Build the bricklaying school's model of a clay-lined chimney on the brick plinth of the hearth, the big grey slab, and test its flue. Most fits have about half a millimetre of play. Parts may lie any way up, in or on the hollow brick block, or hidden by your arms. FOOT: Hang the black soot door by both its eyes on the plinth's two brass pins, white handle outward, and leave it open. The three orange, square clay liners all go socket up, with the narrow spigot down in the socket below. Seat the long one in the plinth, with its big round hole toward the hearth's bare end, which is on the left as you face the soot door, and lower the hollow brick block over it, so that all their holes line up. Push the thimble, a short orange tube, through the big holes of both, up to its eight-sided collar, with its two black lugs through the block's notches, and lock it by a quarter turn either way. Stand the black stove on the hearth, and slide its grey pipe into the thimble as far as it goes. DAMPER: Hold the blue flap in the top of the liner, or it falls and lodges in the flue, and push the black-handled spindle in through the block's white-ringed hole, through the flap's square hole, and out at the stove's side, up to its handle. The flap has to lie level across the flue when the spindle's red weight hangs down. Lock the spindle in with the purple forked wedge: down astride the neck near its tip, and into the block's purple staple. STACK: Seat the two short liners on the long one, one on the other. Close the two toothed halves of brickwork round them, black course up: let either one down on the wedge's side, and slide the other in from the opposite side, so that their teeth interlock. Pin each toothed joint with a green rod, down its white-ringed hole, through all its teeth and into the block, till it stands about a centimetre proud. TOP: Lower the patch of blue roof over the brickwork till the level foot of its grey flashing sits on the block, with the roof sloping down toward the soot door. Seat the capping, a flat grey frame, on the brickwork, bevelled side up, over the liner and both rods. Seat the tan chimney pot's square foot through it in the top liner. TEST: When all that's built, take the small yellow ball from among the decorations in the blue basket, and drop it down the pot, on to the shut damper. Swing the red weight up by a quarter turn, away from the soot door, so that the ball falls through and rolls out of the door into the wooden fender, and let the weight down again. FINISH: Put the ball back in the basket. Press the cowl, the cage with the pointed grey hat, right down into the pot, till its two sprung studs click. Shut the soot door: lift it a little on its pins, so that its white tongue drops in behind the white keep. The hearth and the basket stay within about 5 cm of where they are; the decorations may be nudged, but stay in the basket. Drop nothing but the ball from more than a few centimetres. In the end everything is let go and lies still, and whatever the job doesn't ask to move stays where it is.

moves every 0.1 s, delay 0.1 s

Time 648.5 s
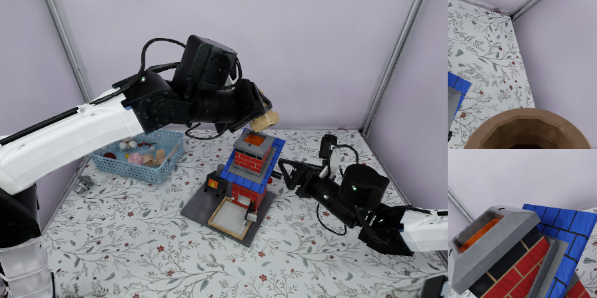C540 R539612366448505585575551542061 L522573368567541562568433471045

L501506529524495518490
L502505529525495516490
L504505528524495514490
L504507528524495513490
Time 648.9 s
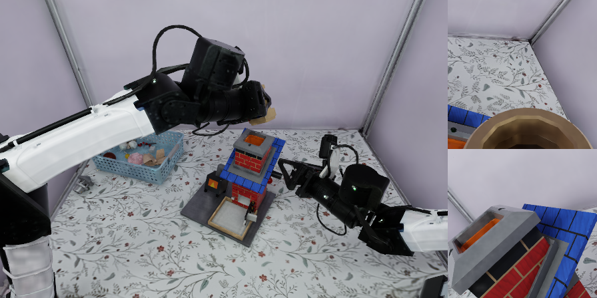C540 R539612366448505585575551542061 L522573374560537571578453459045

L503516528522494514490
L503524527520494515490
L503526525518494514490
L503526524518495513490
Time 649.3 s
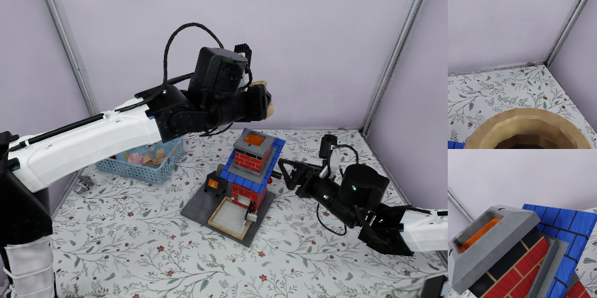C540 R539612366448505585575551542061 L523574379555528579583471452045

L502528522515495510490
L501530520513495509490
L500532517509495506490
L499531515506495505490
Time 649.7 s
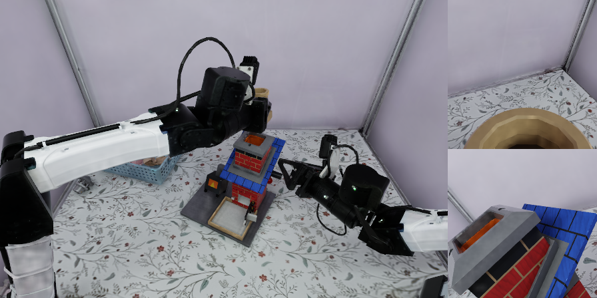C540 R539612366448505585575551542061 L524581382552523582585487449045

L499529513503495503490
L498526512502495502490
L497525511501496502490
L497526510500496502490
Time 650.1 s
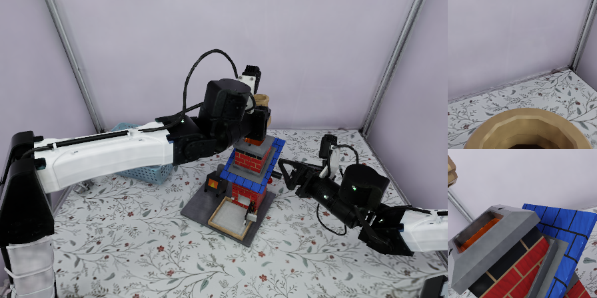C540 R539612366448506585575551542061 L524585383551521583586491450045

L497526509499496503490
L496523509499496502490
L496524509499496502490
L496527509498496503490
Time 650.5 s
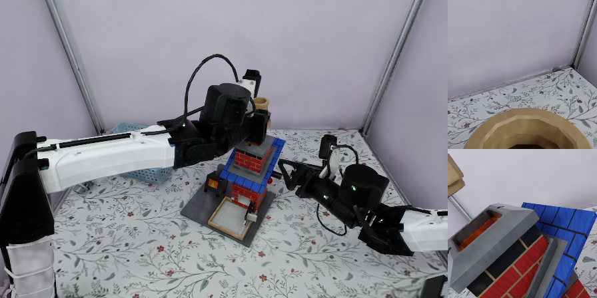C540 R539612366448506585575551542061 L524587383551521583586492449045

L496525509499496503490
L496521509499496503490
L496521509499496502490
L496520509499496502490
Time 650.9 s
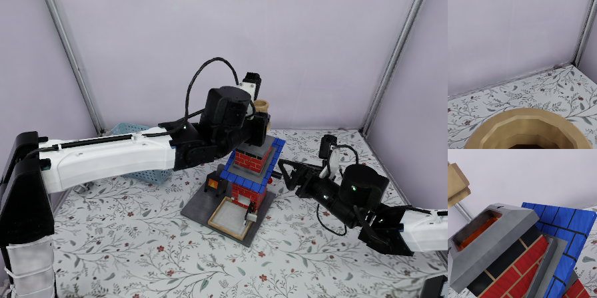C540 R539612366448506585575551542061 L524589383551522583586492449045

L496520509499496502490
L496520509499496502490
L496518508499496502490
L497512506499497501490
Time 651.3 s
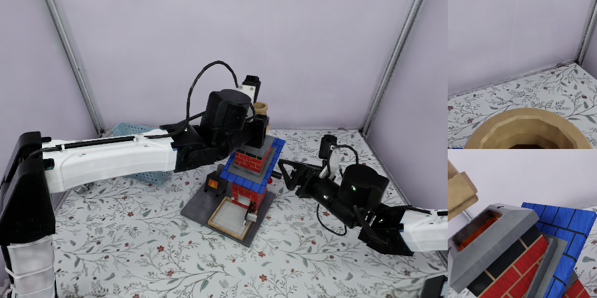C540 R539612366448506585575551542061 L523592384549523584587493451045

L498504502
L499497500
L500496499
L500497499
